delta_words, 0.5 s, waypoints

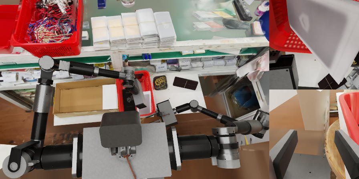R 79 1159 235, -93 24 -28, -26 10 96, 37. L 44 1079 352, 27 96 8, -23 -1 97, 82. Camera 1250, -1 93 36, 100 1 0

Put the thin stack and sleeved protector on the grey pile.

R right 1 up 2 away 4 tipaway 0 open 1 L right 4 up 15 near 28 tipaway 0
